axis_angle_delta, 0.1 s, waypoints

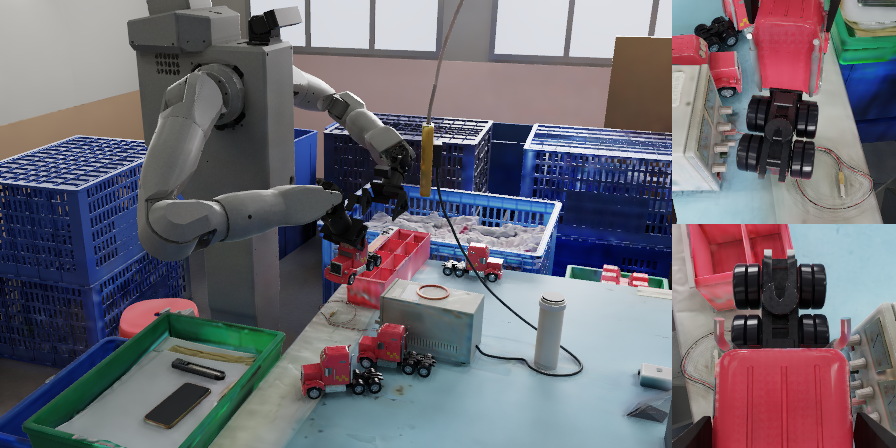R 362 -57 265, 13 59 -80, 97 -26 -3, 61. L 387 108 300, -7 -82 -57, -100 8 1, 88. Camera 923 -1714 962, -32 88 -34, 94 34 0

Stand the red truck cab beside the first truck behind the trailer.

right position: -0.2 3.0 0.5; rotation: 0.07 -0.22 0.97 6.5; gripper: 2.0
left position: -0.6 -3.0 -0.3; rotation: -0.16 -0.15 -0.98 2.7; gripper: 9.0
